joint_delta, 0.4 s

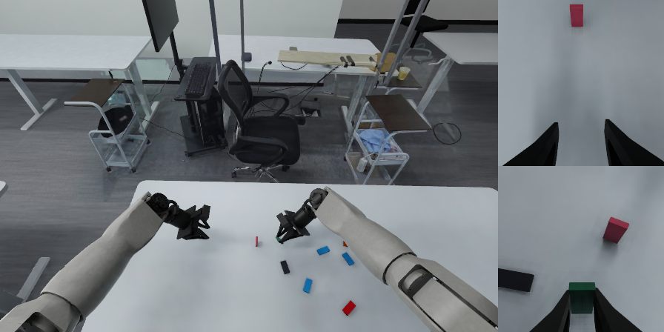R joints -36 -18 48 45 10 19 77, 579 -57 56, -30 62 -73, 91 42 -2, 20. L joints 24 37 -39 -69 -3 0 68, 575 208 105, -1 -64 -77, -100 1 0, 38. Torso joints -170. Base. Camera 159 61 887, 68 0 -73, 0 -100 0

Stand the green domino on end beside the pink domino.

R570520387452350520452495 L500500500500500500500501 B500500500
